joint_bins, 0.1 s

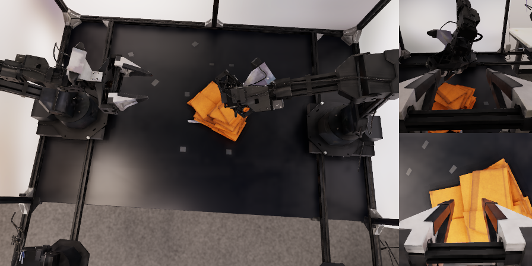R joints 2 14 10 -27 78 153, 75 -89 128, 45 -14 -88, -72 -64 -26, 35. L joints -2 -56 70 0 -15 0, -3 173 314, -3 -100 1, -100 3 0, 60. Camera -283 21 928, 26 1 -97, 6 -100 1

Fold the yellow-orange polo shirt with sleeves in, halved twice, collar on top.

126 129 128 131 126 128 145 128 128 128 128 128 128 255
